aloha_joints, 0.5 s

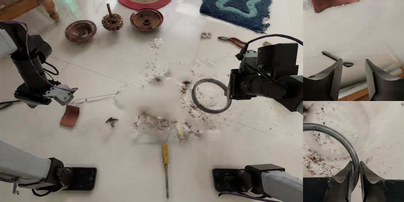R joints 4 74 47 -28 1 1, 303 -287 89, 57 3 -82, 5 -100 0, 13. L joints 10 105 80 -84 -15 108, 254 431 99, -36 20 -91, -91 14 39, 42. Camera 54 8 551, 41 1 -91, 1 -100 0
[0.173, 1.832, 1.398, -1.468, -0.262, 1.878, 0.48, 0.077, 1.295, 0.822, -0.489, 0.013, 0.022, 0.15]

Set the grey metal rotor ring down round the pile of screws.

[0.299, 1.752, 1.365, -1.534, -0.355, 2.035, 0.49, 0.340, 1.398, 0.936, -0.455, 0.055, 0.116, 0.00]
